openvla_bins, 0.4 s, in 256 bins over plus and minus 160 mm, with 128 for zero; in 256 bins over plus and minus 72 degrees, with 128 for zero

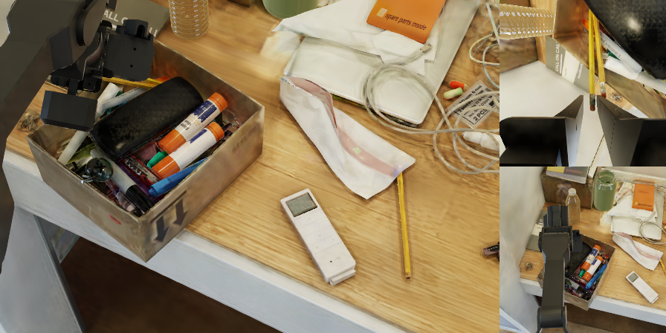R -212 -137 1038, -14 1 99, -18 98 -3, 16. Camera 932, 0 -56 -83

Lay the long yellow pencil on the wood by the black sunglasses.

127 128 131 128 127 128 0
